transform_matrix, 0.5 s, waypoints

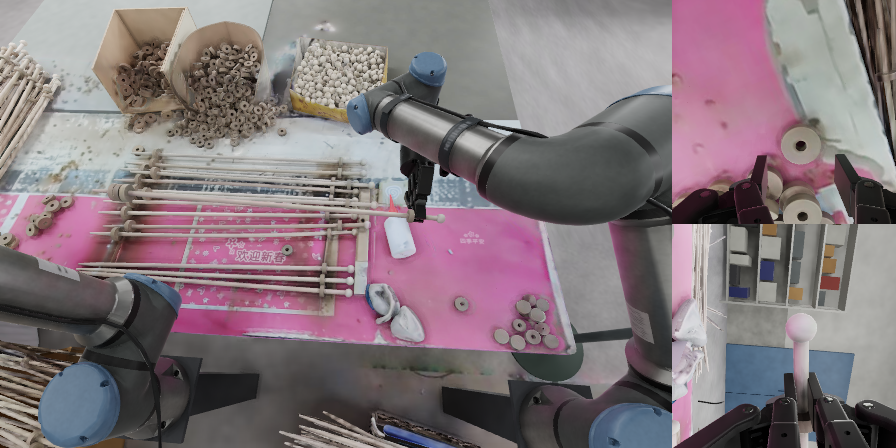R 376 -128 169, -100 1 0, 0 -12 99, 10. L 207 900 54, 0 0 -100, -94 35 0, 48. Camera 71 4 748, 43 6 -90, 7 -100 -4
right matrix: -0.008 -0.002 -1.000 0.376 -0.993 -0.118 0.009 -0.128 -0.118 0.993 -0.001 0.169; gripper: 0.010
left matrix: -0.351 -0.936 0.002 0.207 -0.936 0.351 0.003 0.900 -0.003 -0.001 -1.000 0.054; gripper: 0.048

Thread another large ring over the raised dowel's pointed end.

right matrix: -0.008 -0.002 -1.000 0.376 -0.993 -0.117 0.008 -0.127 -0.117 0.993 -0.001 0.169; gripper: 0.000
left matrix: -0.351 -0.936 0.002 0.205 -0.936 0.351 -0.001 0.899 0.001 -0.003 -1.000 0.026
